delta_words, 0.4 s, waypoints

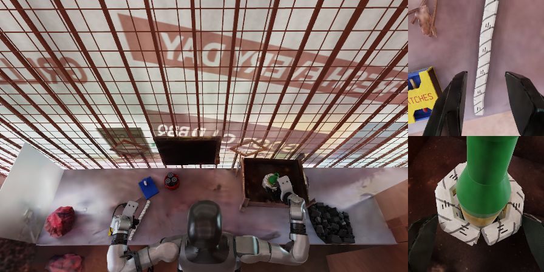R 330 1031 368, -26 64 72, 95 2 33, 74. L -359 1119 225, 8 97 24, 96 -1 -28, 35. Camera 1191, -1 84 54, 100 2 0

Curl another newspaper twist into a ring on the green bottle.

R down 11 away 2 tipaway 0 close 35 L right 0 open 1
